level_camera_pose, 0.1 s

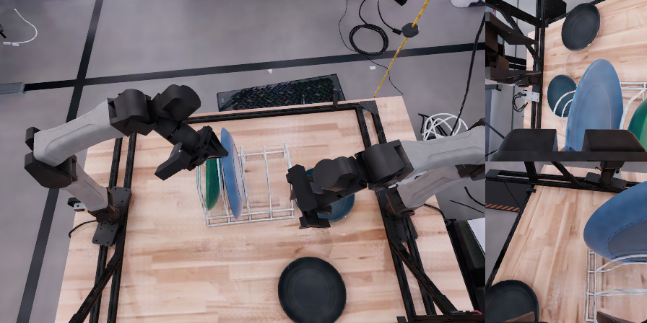R 77 770 227, -72 67 -17, -22 1 98, 74. L -104 701 365, 64 70 -33, -75 65 -7, 3. Camera 1028, -7 90 43, 100 8 0
R519692307428567483478501598074 L474675341564570467425565493003

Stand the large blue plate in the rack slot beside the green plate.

R519693307428567484479501598074 L474684345558575467420560496000
